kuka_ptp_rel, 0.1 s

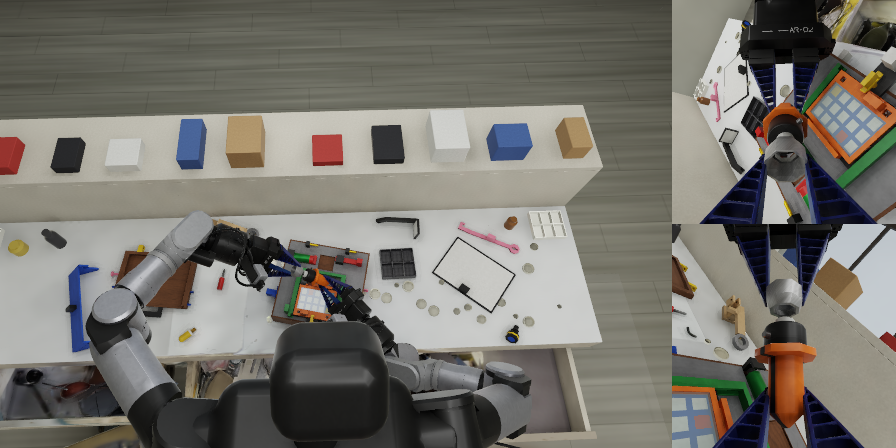R joints -22 -45 70 -101 100 37 4, 380 -15 154, 75 67 1, 50 -56 66, 26. L joints -67 55 -69 -67 -36 -66 60, 400 58 202, -21 -82 -54, -50 56 -66, 31. Camera -1 -26 1341, 42 -2 -91, -4 -100 1

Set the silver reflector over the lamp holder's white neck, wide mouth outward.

R: PTP_REL {A1 0.04, A2 0.05, A3 -0.02, A4 -0.07, A5 -0.10, A6 -0.04, A7 -0.21}
R: GRIP(0.0)
L: GRIP(0.0)
